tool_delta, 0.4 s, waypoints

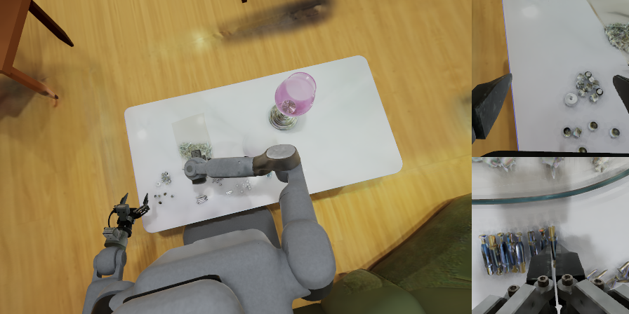R -160 1219 99, 0 100 1, 97 0 23, 7. L -443 1050 -3, 2 59 81, 100 -2 0, 88. Camera 1232, 0 99 15, 100 0 0

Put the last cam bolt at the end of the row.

R498496501500500500493
